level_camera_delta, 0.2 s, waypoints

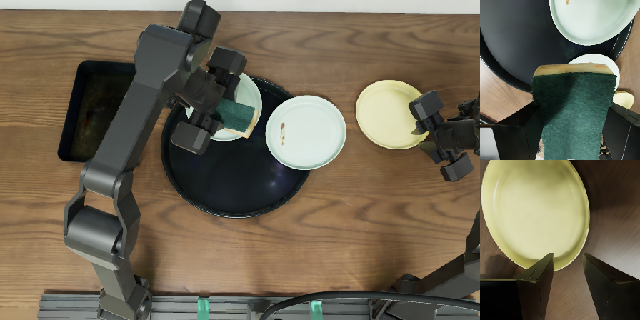R 399 823 339, -21 92 33, 49 39 -78, 27. L -25 677 325, 36 93 4, 41 -20 89, 39. Camera 900, 0 94 33, 100 0 0

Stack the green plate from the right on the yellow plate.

R500500500500501500501 L500499500500500500461
